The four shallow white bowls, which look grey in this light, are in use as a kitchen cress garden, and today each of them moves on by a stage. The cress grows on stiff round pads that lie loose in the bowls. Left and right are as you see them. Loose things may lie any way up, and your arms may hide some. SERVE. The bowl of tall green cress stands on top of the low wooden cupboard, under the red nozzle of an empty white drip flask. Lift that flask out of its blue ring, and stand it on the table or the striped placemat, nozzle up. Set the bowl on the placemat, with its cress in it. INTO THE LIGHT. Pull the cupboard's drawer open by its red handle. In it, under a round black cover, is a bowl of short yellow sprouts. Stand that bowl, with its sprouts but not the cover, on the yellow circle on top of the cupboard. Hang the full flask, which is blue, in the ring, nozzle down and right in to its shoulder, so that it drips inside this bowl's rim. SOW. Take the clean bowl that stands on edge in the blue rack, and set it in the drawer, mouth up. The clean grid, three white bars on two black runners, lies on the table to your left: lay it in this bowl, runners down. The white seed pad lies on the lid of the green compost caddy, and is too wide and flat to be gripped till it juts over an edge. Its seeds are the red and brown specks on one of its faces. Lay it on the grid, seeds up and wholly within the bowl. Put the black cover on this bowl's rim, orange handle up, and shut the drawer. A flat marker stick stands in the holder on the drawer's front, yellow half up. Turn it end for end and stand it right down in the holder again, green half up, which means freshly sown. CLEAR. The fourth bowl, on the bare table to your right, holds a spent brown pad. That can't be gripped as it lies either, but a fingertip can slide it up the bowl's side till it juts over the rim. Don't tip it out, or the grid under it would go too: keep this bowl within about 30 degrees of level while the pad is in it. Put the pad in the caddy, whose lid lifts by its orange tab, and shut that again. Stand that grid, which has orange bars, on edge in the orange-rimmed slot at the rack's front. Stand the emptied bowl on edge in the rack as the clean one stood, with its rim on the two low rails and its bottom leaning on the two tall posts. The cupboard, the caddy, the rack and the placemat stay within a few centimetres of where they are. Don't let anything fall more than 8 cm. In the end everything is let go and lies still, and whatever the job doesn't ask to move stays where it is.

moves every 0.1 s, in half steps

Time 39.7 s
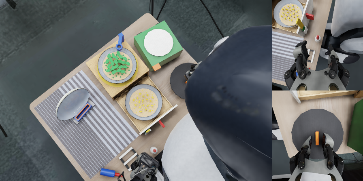C578 R563772319455585472447500585035e651668321 L514754229540570559583501444064e501658133

R508408506498504499500
R493402518495512496492
R479422519490522494492
R460444519487530494494
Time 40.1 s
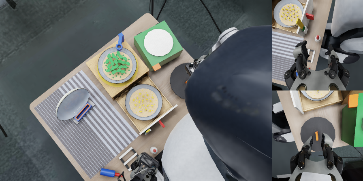C578 R560756321454584471459508591028e652657325 L514754229540570559583501444064e501658133

R452458522485532493500
R445464519484532494500
R440464518484532497500
R442466516484532497500
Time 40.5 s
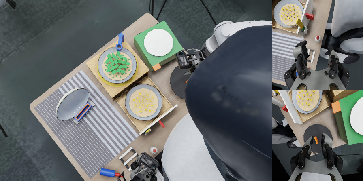C578 R551749324452583472482522596028e651663325 L514754229540570559583501444064e501658133

R443470517484534497500
R443474517484534497500
R446478517483534496500
R446482517483534496500
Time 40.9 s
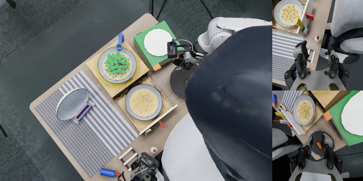C578 R542746327450582474504532595028e647670324 L514754229540570559583501444064e501658133

R445484519484534494500
R446488517483534496500
R445490516483532496500
R447496516481532494500
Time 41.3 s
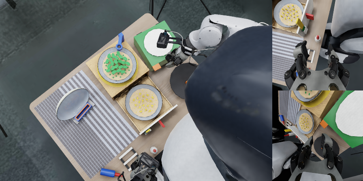C578 R531744332448582477531544585028e640680323 L514754229540570559583501444064e501658133

R446498514483534496500
R449502514483534496500
R450504512481532494500e454546487
R450504515481532494500e451544487
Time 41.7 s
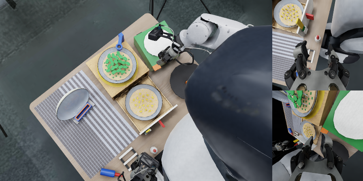C578 R522745335447582479552551569028e631688322 L514754229540570559583501444064e501658133

R447502516481534497500
R449502514480534496500
R449502514481534494500
R451500514483532496500
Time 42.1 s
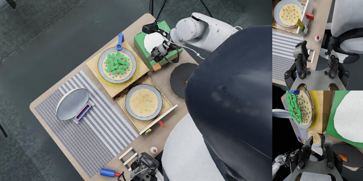C578 R513746338445582482569556547028e622695320 L514754229540570559583501444064e501658133

R458500512487526497500
R468502510488520498500
R479500506493512499500
R485500505494510498500
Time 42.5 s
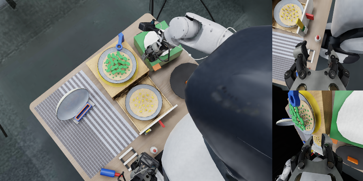C578 R508747340445582483575557534028e616697319 L514754229540570559583501444064e501658133

R484500507494510498500
R484500507496510499500
R485500505496512499500
R486500504494512498500
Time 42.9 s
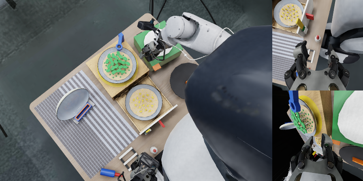C578 R505748341445582484578557526028e612699318 L514754229540570559583501444064e501658133

R485500505493510499500
R488498505496508499500
R495498503e488508490
Re492508491
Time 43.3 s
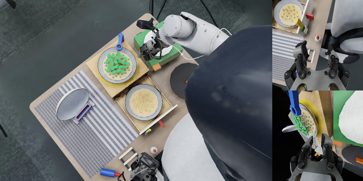C578 R504747342445582485579557522028e610700317 L514754229540570559583501444064e501658133

hold
hold
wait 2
R487516497
R478528495
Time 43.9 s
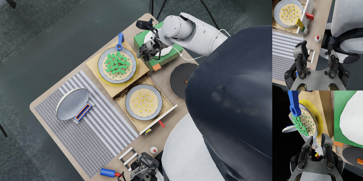C578 R503748341445582485579557521028e609700316 L514754229540570559583501444064e501658133

R477532491
R480524493
R484518494
R487514497
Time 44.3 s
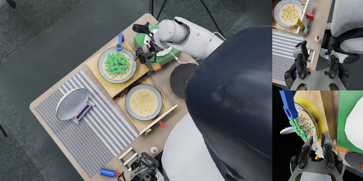C578 R499754340445582485579557521028e605702315 L514754229540570559583501444064e501658133

R488514498
R490512499
R491512498
R491512498
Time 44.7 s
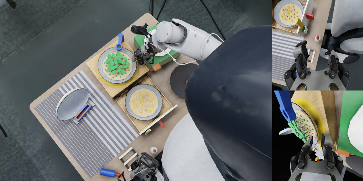C578 R497756340445582485579557521028e603702314 L514754229540570559583501444064e501658133

R491512498
R494506500500498500473e489506491
R497502500500498500473e492504491
R497498500499500502485
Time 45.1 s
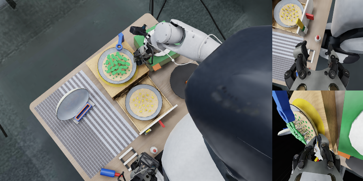C578 R496758340445582485579557522005e601703313 L514754229540570559583501444064e501658133

hold
hold
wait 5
R500488497
R500480497
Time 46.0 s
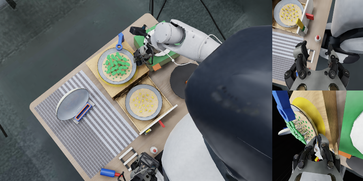C578 R496757339445582484579557522004e602703313 L514754229540570559583501444064e501658133

R502478486
R504484477
R506488453500498500497
R508490436501494498497
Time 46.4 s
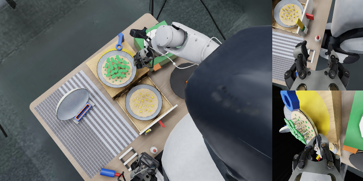C578 R496753334445582484579558521004e603704311 L514754229540570559583501444064e501658133

R507490424501490498497
R505492451502494501497e508512472
R502496452502486501497e500508482
R495496438500476500497
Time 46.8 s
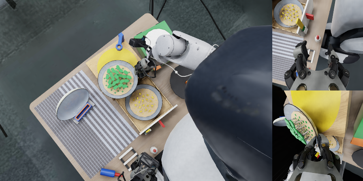C578 R497752321447582479577557529004e605705307 L514754229540570559583501444064e501658133

R494494437500474500497
R490494441502474501497
R488496437502472501497
R491496440500476500497
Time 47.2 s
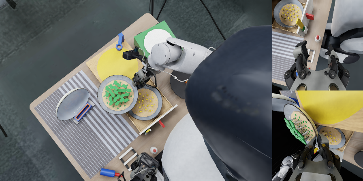C578 R496752307451582469570558542004e603705308 L514754229540570559583501444064e501658133

R484500442501480498497e474504491
R475504440503482500497e468506486
R467504425499482502497
R479502453499488502497
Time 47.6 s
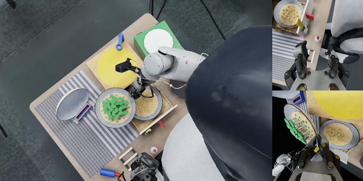C578 R492753295456582463564557550004e597706306 L514754229540570559583501444064e501658133

R474504460500494500497
R465510452503496500497
R458512432500494500497
R472506455
